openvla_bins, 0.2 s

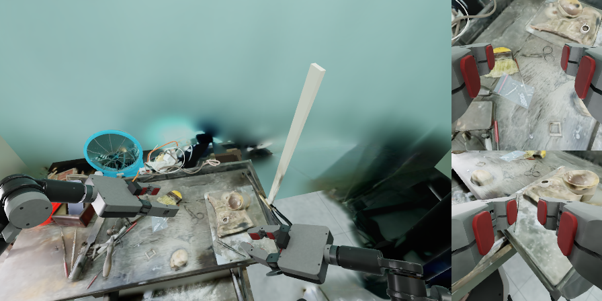R 75 307 731, -71 16 69, 52 -55 66, 38. L -221 182 788, 50 25 83, 66 51 -55, 106. Base. Camera 787, 0 -75 -66

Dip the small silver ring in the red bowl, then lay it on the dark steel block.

137 127 126 128 128 128 92 128 128 128 128 128 128 255 128 128 128
